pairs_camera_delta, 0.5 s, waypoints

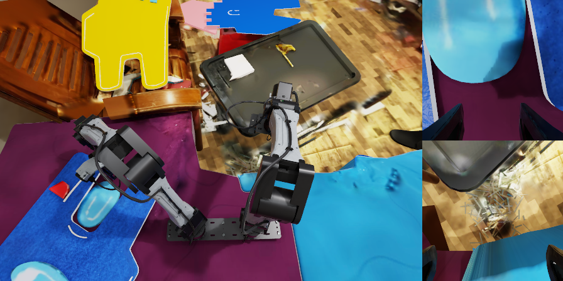R 209 -34 823, 9 18 98, 97 20 -13, 98. L -374 120 828, -18 70 69, -84 -48 26, 50. Camera 838, -2 -48 -88

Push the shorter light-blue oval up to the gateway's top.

R: position x=+0 y=+0 z=+0 rotation rx=+0.2 ry=-0.1 rz=-0.6 grip=+1 | L: position x=+5 y=+11 z=+29 rotation rx=-2.6 ry=-1.7 rz=-3.2 grip=+1
